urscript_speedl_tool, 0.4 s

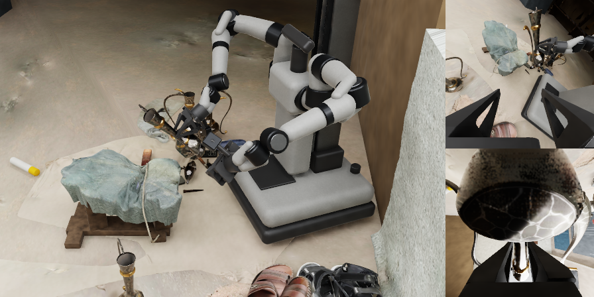R -165 968 1510, -73 52 -44, 51 -2 -86, 27. L -20 889 1219, -51 53 67, 55 -39 73, 77. Camera 1393, 0 56 83, 100 0 0

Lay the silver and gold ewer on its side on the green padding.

speedl(in_tool([-0.043, -0.085, 0.080, 0.62, 0.02, 0.35]), a=5) # right
rq_move(255) # right
speedl(in_tool([-0.007, -0.005, -0.011, 0.03, 0.27, 0.17]), a=5) # left
rq_move(35) # left
